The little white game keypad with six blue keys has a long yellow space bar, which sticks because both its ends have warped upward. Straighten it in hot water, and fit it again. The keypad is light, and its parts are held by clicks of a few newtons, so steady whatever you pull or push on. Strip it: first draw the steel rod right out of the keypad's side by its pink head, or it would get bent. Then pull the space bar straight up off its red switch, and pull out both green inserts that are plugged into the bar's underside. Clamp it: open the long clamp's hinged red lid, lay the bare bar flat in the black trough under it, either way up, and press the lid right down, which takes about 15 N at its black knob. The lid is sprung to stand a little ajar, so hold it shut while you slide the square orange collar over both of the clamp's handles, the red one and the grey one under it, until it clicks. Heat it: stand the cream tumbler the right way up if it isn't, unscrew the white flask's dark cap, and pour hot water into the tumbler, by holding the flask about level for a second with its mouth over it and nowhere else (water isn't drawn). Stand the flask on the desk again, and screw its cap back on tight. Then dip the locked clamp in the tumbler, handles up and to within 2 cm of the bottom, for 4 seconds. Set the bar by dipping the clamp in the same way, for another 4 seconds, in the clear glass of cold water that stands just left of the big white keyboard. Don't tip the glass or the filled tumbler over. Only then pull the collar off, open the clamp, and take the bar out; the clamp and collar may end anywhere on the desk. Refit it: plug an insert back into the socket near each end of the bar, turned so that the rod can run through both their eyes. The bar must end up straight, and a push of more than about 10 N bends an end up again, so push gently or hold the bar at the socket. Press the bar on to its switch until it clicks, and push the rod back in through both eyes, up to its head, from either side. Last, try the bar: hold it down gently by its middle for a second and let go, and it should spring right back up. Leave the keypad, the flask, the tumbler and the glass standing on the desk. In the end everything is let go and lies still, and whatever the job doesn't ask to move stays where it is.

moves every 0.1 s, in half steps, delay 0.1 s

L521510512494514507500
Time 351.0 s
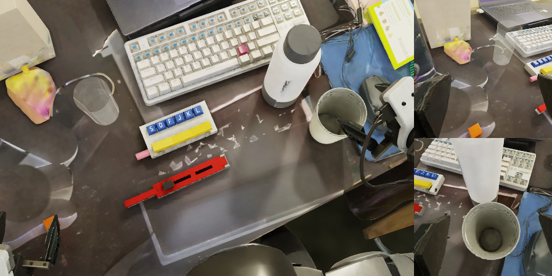C579 R558696299446559560576505565080e586690238 L430702259510530595599493492080e458708196

L542520527486528513500
L557526535482538518500
L560526538482540520500
L562526537482542518500
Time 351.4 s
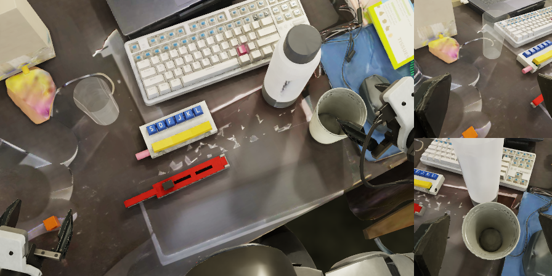C579 R558696299446559560576505565080e586690238 L436705263521538590597498478080e456707196

L562526539482542518500e460476509
L562526537482542518500e458474517
L562528537483542516500
L564526537483540514500
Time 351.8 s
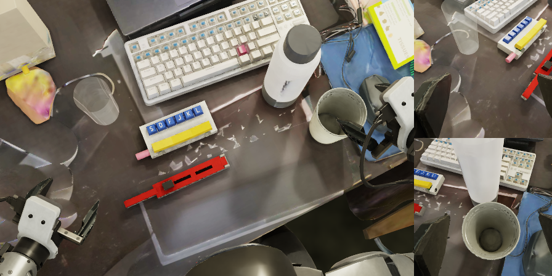C579 R558696299446559560576505565080e586690238 L447710269538551577588505453080e449703199

L560528536480540517500
L557530535480538517500
L555534533479538517500
L555534533479538517500
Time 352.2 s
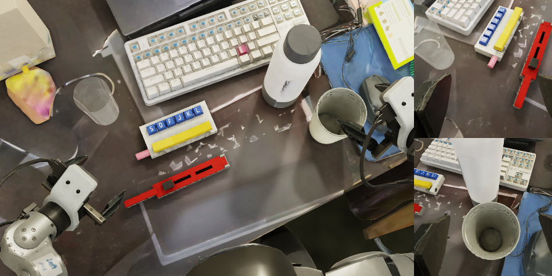C579 R558696299446559560576505565080e586690238 L458714276550562560573507432080e443700208

L555534533478538519500
L555534533478538519500
L553536532478538519500
L552540536480534517500
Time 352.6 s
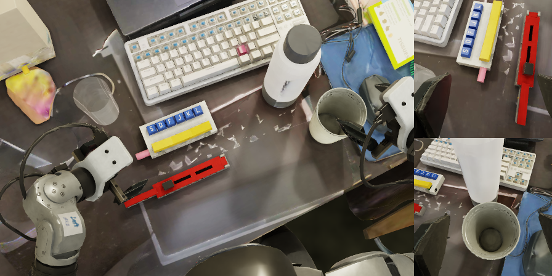C579 R558696299446559560576505565080e586690238 L468719282555574540554505416080e441696221

L555542541483530514500
L539530532488520511500e516482559
L529526536493512509500e517486549
L525522536499506504500
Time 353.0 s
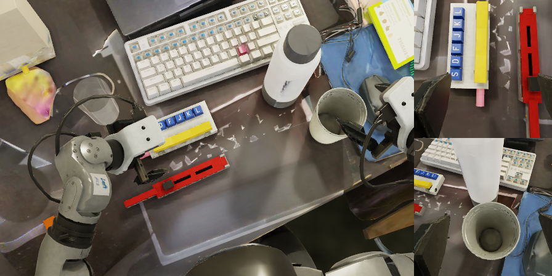C579 R558696299446559560576505565080e586690238 L477726287554581522538500407080e444694234

L528518541
L514506529
L510500530
L510496530
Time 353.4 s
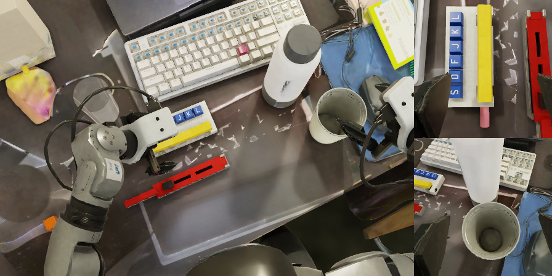C579 R558696299446559560576505565080e586690238 L481730291554582519536498407080e448694239

L513496533
L510494530
L509494527
L509494526
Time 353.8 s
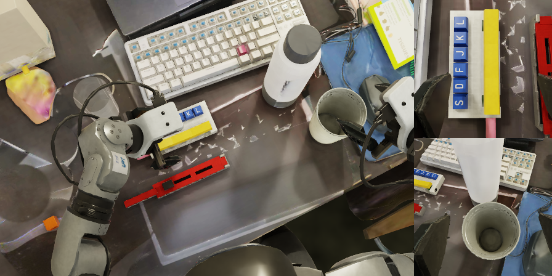C579 R558696299446559560576505565080e586690238 L483733294554582519536498407080e450694241

L509492526
L509490526
L506488523
L505486520
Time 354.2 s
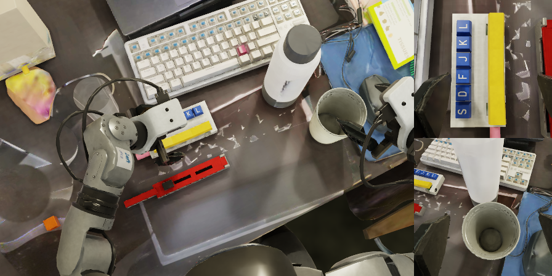C579 R558696299446559560576505565080e586690238 L485734296554582519536498407080e452694242

L503484518
L504482516
L502482515
L502482515
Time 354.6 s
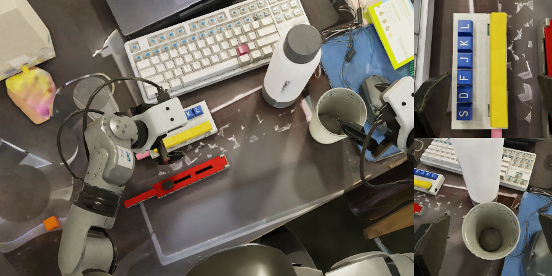C579 R558696299446559560576505565080e586690238 L485735296554582519536498407080e452694243

L502482515
L502482515
L502482515
L502482515
L501486511
L502490509
L501492504
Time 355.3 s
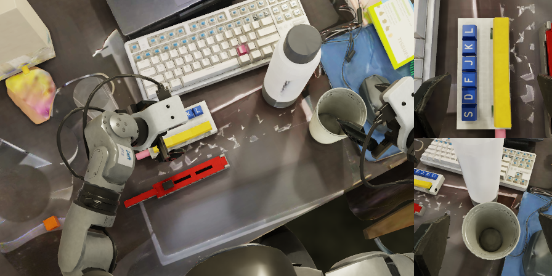C579 R558696299446559560576505565080e586690238 L485733297553582520536500407080e452694243

L501494504
L501494504
L501494504
L501494504
L499494504
L499496504
L499496502
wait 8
L502514507
L506526514
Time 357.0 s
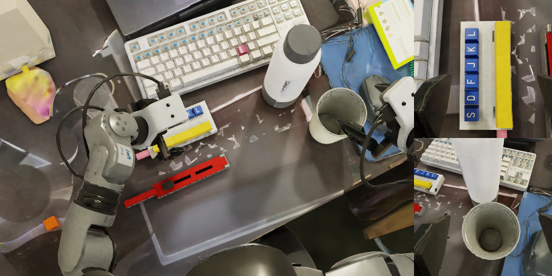C579 R558696299446559560576505565080e586690238 L485732298554582521536501407080e453694244

L506536514
L505538510
L503528503
L502526499
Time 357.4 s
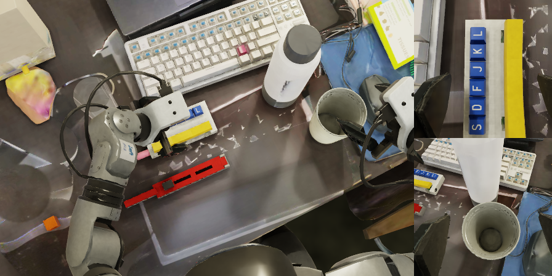C579 R558696299446559560576505565080e586690238 L486737300554581522537501407080e455694245

L502522499
L503524497
L504520495
L504520495
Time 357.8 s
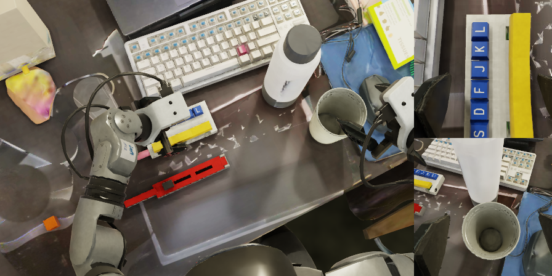C579 R558696299446559560576505565080e586690238 L486740301554581523537501407080e456695246

L504522493
L504526493
L504524493
L504518493
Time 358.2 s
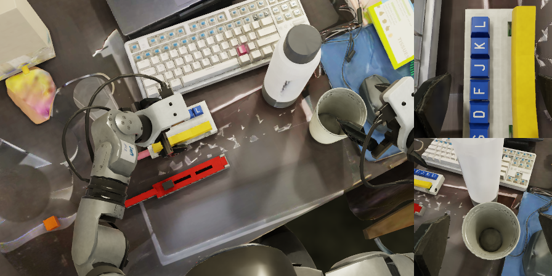C579 R558696299446559560576505565080e586690238 L486742301554581523537502407080e457695246

L504512493
L504510493496504501472
L504510493496504501472
L504508495498502501484
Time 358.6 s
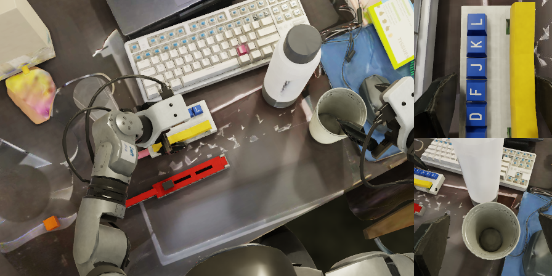C579 R558696299446559560576505565080e586690238 L486743301554581522536501407066e457695246

L504506495498502501489
L504506495498502501489
L504508495498502501489
L504508495
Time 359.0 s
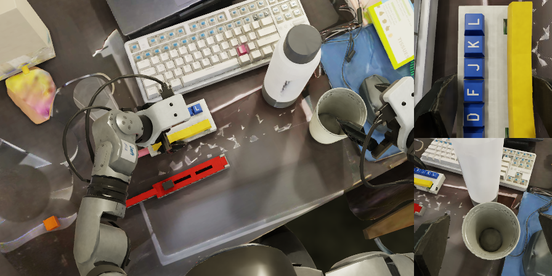C579 R558696299446559560576505565080e586690238 L486743301554581522536501407064e458695246

L504506495
L504506495
L504508495
L504508495
L504506493
L504506493
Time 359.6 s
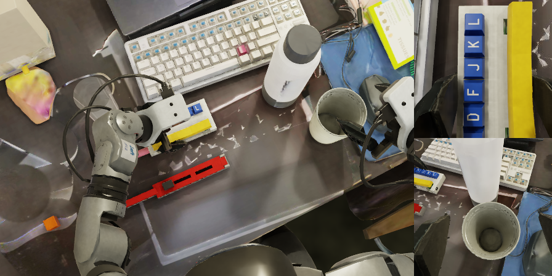C579 R558696299446559560576505565080e586690238 L486743301554581522536501407064e458695246

L504506493
L502508494
L502508494
L502508494
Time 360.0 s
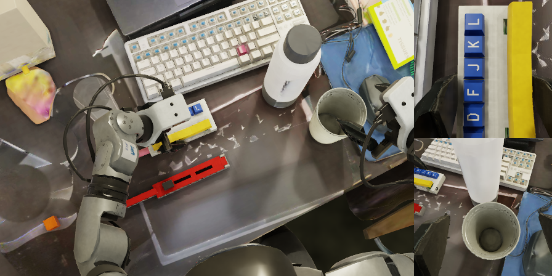C579 R558696299446559560576505565080e586690238 L486743301554582522536501407064e458695246

L502508494
L502508492
L502508492
L502506494
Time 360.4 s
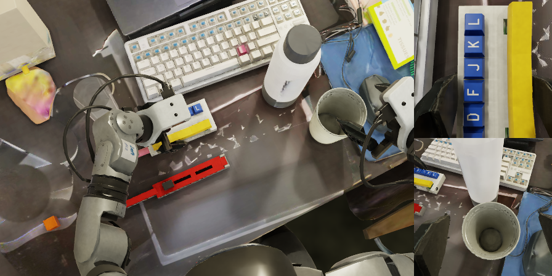C579 R558696299446559560576505565080e586690238 L486743301554581522536501407064e458695246

L502508494
L502508494
L502508494
L502508492
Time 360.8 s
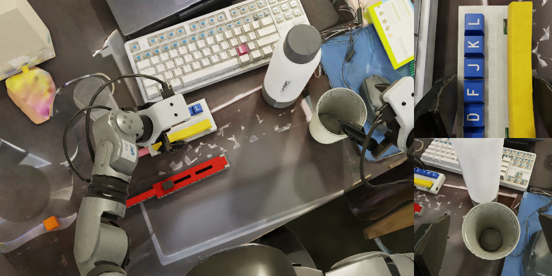C579 R558696299446559560576505565080e586690238 L486743301554581522536501407064e458695246

L502508494
L502508492
L502508492
L502508494
L502508494
L502508494
R487502486501484498500 L502480492
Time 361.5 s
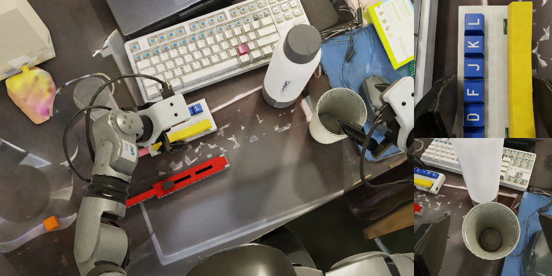C579 R558696299446559560576505565080e586689238 L486743301554581522536501407064e457695246

R472506473499466496500 L502452492
R462506464500454494500 L506428493
R457504463500450494500 L510422493
R457504461500452494500 L524440467
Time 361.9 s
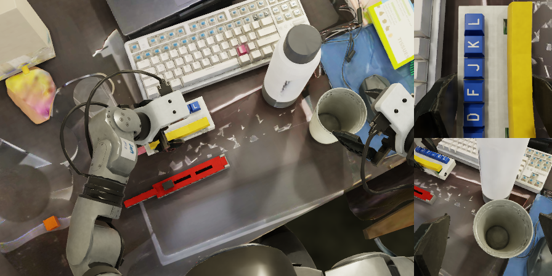C579 R554698295438561549564503577080e587688236 L485735300552583521536501407064e455694245

R459506461500452494500 L535458443501504496490
R472504473501468498500 L533478451501504496490
R472504473501468498500 L533486449501506498490
R471506469499464496500e511478499 L534492441
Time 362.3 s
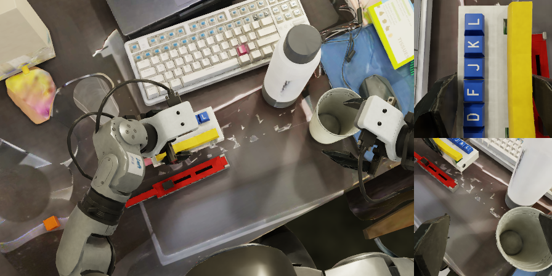C579 R548698289430563533543501590080e588685236 L489729293553582520535501406064e451695242

R475506472499470496500e511474497 L528496446
R471510471499468498500 L531498442500504500490
R468514468500464500500 L533502437500504500490
R474514474501470498500 L526502445
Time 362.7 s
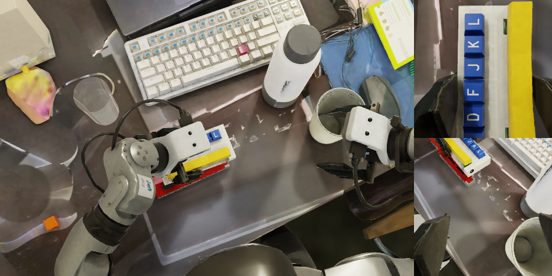C579 R544700285426565519526501597080e590683235 L494728283554582519533500406064e450697238

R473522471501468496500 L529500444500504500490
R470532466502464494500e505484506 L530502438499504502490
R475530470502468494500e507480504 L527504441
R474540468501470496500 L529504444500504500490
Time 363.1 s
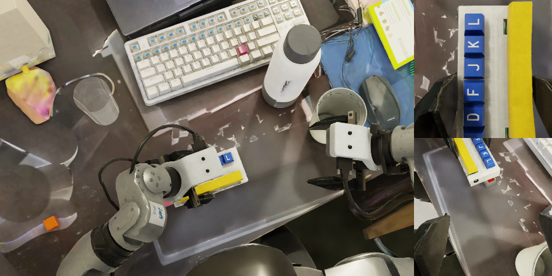C579 R539704279426567504506500600080e590682236 L499727274555582518531501405061e450700234

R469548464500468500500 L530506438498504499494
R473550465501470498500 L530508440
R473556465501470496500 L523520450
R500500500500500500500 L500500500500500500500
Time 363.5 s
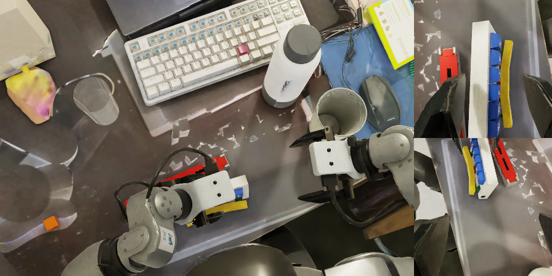C579 R534712273427568491488501599080e590682237 L503727265555582518529502404053e451702233

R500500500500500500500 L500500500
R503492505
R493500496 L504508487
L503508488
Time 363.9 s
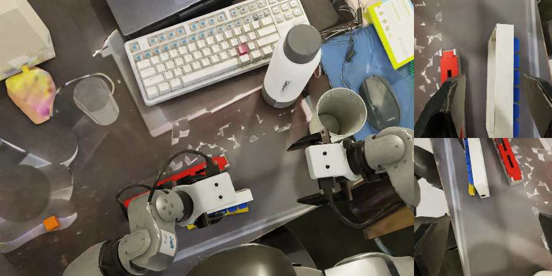C579 R534714273428569490487501599080e590682237 L503726266555581520530503405053e451702232

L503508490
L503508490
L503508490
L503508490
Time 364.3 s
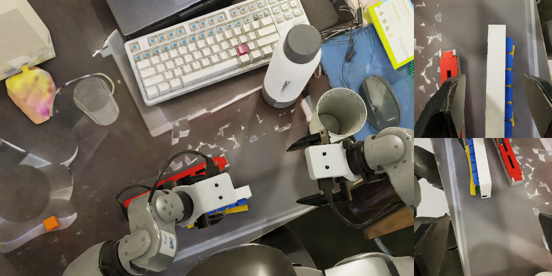C579 R534714273428569489486501599080e589682237 L503726265555581520530503405053e451702232

L503508490
L503508490
L502508492
L504506495
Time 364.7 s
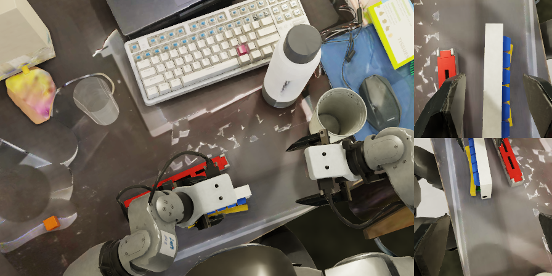C579 R534713273428568489486501599080e589682237 L504727265555581519530502404053e451702232

L502502499
hold
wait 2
L497512497499500496500
L493524494500502492500
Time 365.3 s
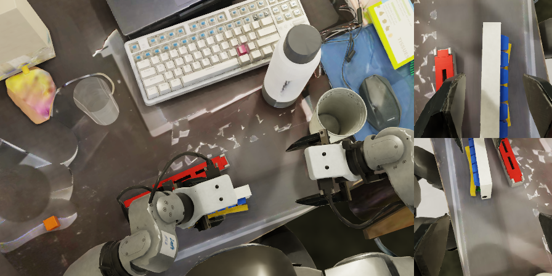C579 R534713273428568489486501599080e589682237 L504727264555581518529501404053e451703231

L491528495504504487500
L490526499506504485500
L492524500506504485500
L494522498506504485500
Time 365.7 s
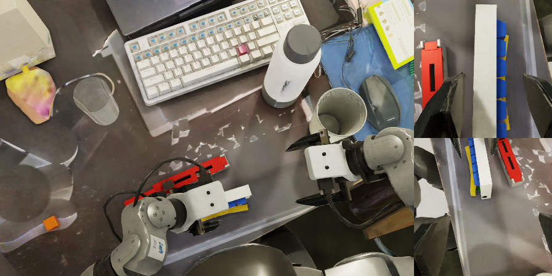C579 R534713273428568489486501599080e589682237 L502733262561577517528499404053e450705222

L492524498506504485500
L493524496504504485500
L494514498503502490500
L499502502504502495500
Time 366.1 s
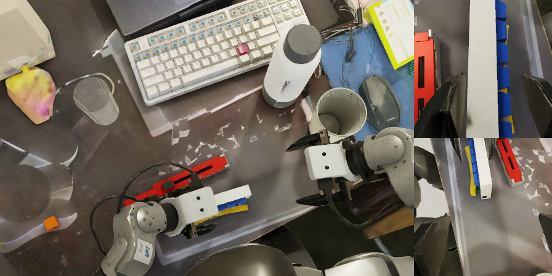C579 R534713273428568489486501599080e589682237 L501738261567572517527499404053e450706214

L500498500501502496469
L501498498501500498469
L501498498501500498481
L501498496499500498493
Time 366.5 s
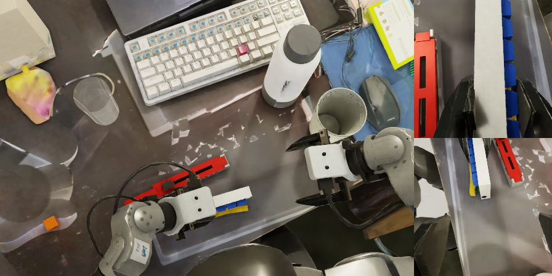C579 R534713273428568489486501599080e589682237 L501738262568571518526500403029e450706214

L501498498499500498493
L501498498501500498493
L504498487
L507498475
L510498465
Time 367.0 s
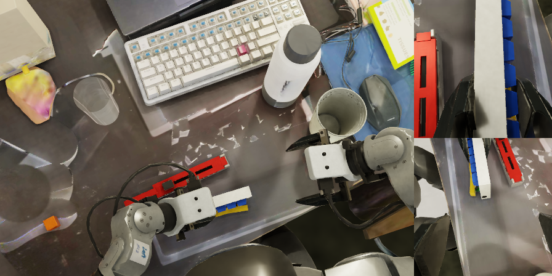C579 R534713273428568489486501599080e589682237 L501738261568571519527500404029e450706213

L512496464
L514496465
L514496465
L513496468
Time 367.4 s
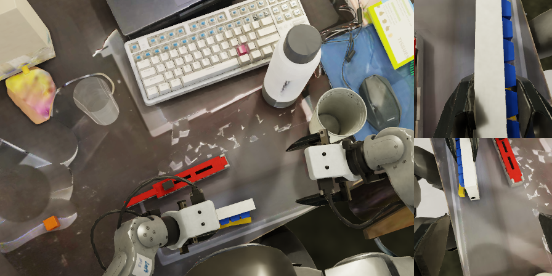C579 R534713273428568489486501599080e589682237 L502738255568571519527499404029e450706208

L513496470
L512496474
L509496482
L509496484
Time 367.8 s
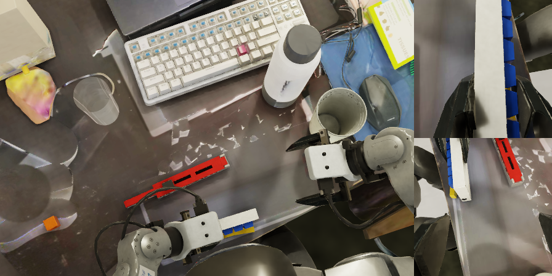C579 R534713273428568489486501599080e589682237 L503738252568571519527499404029e450705205

L509496482
L510496478
L510496478
L509496484
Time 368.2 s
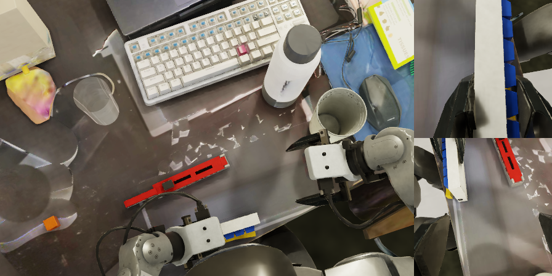C579 R534713273428568489486501599080e589682237 L504738249568571519527499404029e450705203

L508496488
L507496491
L507496491
L507496491
L507498491
L507498491
L506496493
L506496493
L507496491
L507496491
L506496493
L506496493
L506496493
L506496493
L506496493
L506498493
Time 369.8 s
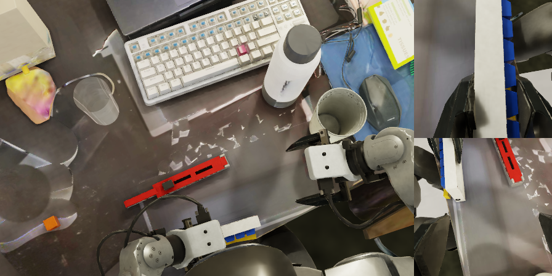C579 R534713273428568489486501599080e589682237 L504738249568571519527500404029e449704202

L506498493
L503498497
hold
hold
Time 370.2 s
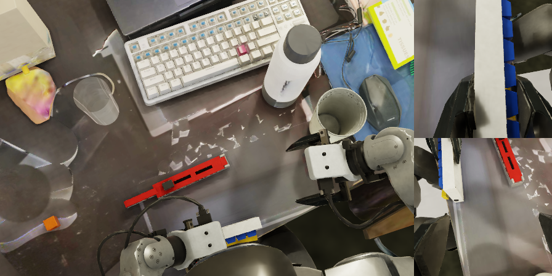C579 R534713273428568489486501599080e589682237 L504738248568571519527500404029e449704202

hold
L502500499498500499515
L502500499498500499515
L501502498498500499510
hold
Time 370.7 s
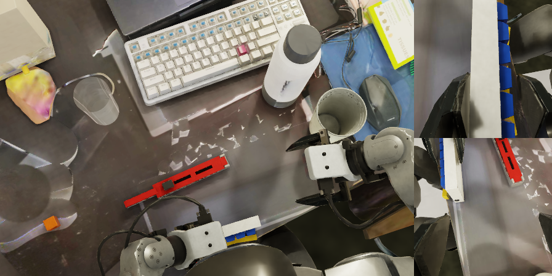C579 R534713273428568489486501599080e589682237 L505737248568571519526500404042e449704202

hold
hold
L498502506
L496502513
